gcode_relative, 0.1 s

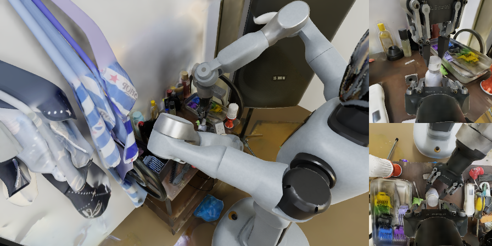R 480 -32 104, 0 0 -100, -12 99 0, 32. L 480 -33 39, 75 -35 -57, -42 -91 0, 43. Camera 61 533 917, 45 -46 -77, -72 -69 0

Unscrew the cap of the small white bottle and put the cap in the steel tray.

T1 G91 G1 X0.8 Y-1.1 Z6.8 A-0.3 B-0.2 C0.0 S15.1
T2 G91 G1 X0.0 Y0.0 Z0.0 A0.0 B0.0 C0.0 S25.2
